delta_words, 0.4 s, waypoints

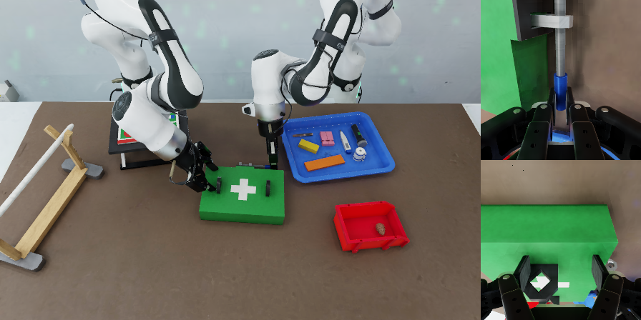R -71 785 515, 55 84 -4, 7 0 100, 70. L 112 817 586, 12 90 -41, 4 41 91, 13. Camera 847, 1 80 60, 100 -1 0

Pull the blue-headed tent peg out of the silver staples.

R left 2 down 28 away 2 tipleft 1 open 1 L right 22 up 22 near 3 tipnear 1 cw 2 tipright 12 close 12
